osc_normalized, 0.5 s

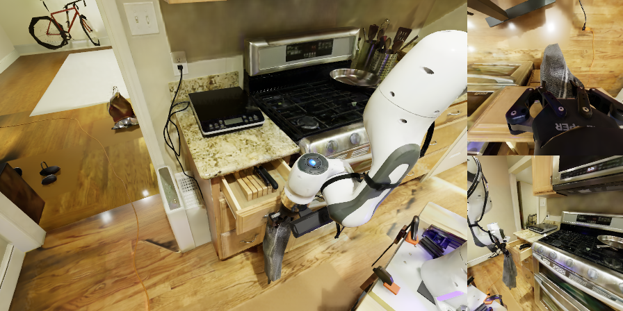R 439 181 -139, 14 -5 -99, 29 96 0, 60. Camera 213 589 561, 59 -48 -65, -64 -77 -2

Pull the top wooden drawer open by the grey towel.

[-0.442, 0.135, 0.000, 0.000, 0.000, 0.000, 0.53]
